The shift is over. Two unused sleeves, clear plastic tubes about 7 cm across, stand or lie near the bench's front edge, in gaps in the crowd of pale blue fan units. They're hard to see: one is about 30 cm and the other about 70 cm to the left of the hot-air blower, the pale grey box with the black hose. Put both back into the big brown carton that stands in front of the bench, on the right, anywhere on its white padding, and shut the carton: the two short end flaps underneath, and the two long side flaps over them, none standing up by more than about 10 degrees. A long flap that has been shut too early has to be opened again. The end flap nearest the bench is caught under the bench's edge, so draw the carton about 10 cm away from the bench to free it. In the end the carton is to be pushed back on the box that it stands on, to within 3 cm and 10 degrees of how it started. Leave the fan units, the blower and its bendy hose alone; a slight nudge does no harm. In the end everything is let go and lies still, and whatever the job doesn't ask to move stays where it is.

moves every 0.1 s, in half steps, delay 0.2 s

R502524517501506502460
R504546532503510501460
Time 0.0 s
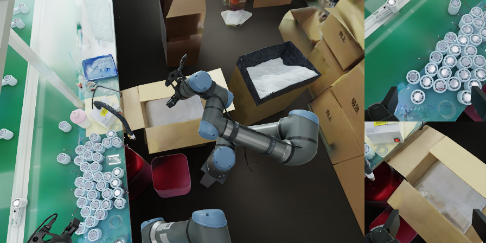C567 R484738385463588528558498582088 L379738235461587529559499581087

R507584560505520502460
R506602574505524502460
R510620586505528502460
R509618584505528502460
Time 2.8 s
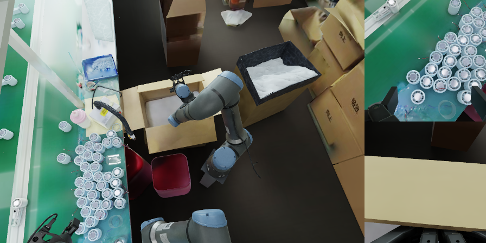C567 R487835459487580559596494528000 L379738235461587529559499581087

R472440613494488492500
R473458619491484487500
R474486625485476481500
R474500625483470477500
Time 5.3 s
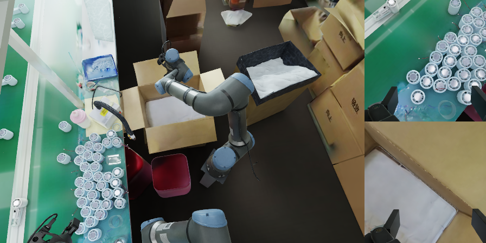C567 R477814467495596526561482577087 L379738235461587529559499581087

R491484353494486492500
R491486353494486492500
R491486353494484494500
R490486351494484494500
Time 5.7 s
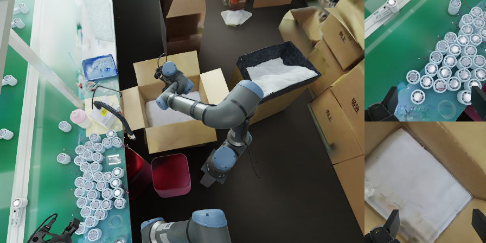C567 R476811444497597523554482582088 L379738235461587529559499581087

R490486351494484494500
R490486351494486494500
R491486353494486494500
R491486353494486494500
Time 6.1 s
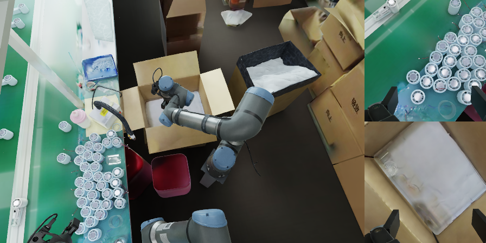C567 R474809413499598519543483589088 L379738235461587529559499581087

R491486353494486494500
R490488351494486494500
R489488352494486492500
R478490353494484492500
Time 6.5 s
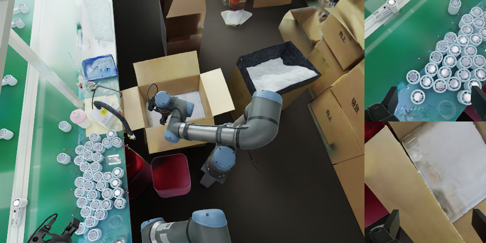C567 R473806386502599515535485593088 L379738235461587529559499581087

R470490355494484492500
R453492357494484494500
R442492363494486494500
R425494372494486494500
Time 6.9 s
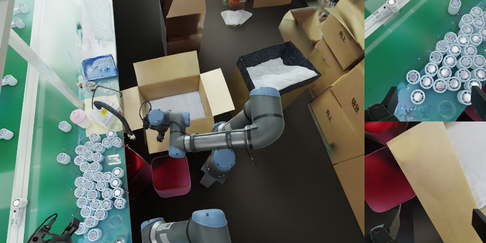C567 R469805360505599512525487596088 L379738235461587529559499581087

R416498377494486492500
R400498390494484492500
R392500399494484492500
R376500421495484491500
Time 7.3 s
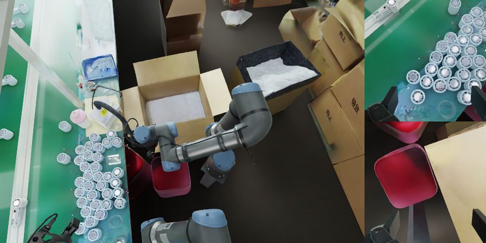C567 R457804339508599510516489598088 L379738235461587529559499581087

R367500438495484491500
R358500467494484492500
R356500486494484492500
R354502508494484492500
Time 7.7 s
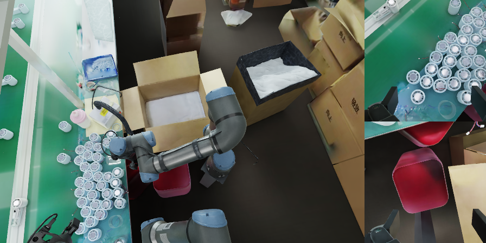C567 R432804323513599507504493600088 L379738235461587529559499581087

R355502517494484494500
R356502523494484494500
R356502523494486494500
R381502519494488494500
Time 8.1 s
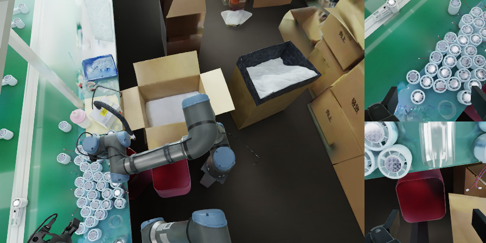C567 R406804324516599504494497600088 L379738235461587529559499581087

R404502515495492496500
R452502508498496496500
R477502503
hold
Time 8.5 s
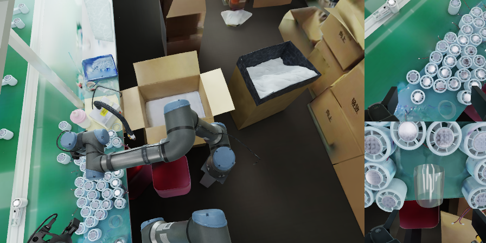C567 R385804327519598503487500599088 L379738235461587529559499581087

hold
hold
R498524496
R497546495
R497574490
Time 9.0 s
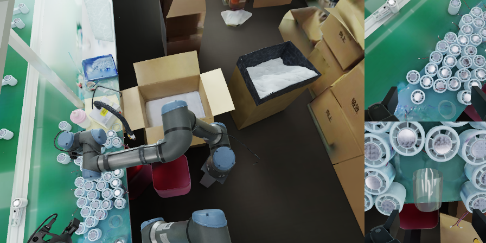C567 R384804327520598503486500599088 L379738235461587529559499581087

R498584488499502498500
R504584491
R507578496
R512570498
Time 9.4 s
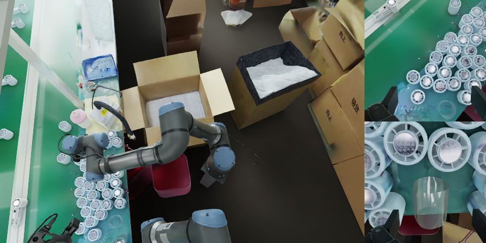C567 R383814326520598503487500599088 L379738235461587529559499581087

R511566499
R511550499
R509540500
R507524501502500499460
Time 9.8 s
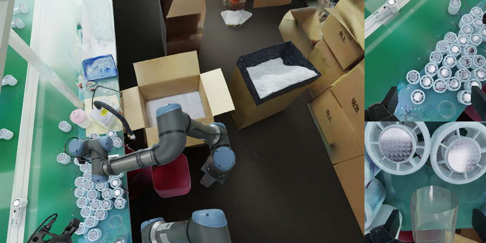C567 R385829326520598502487500599088 L379738235461587529559499581087

R504518500502500499460
R502508499500500500460
R502504499500500500460
R502502499500500500460
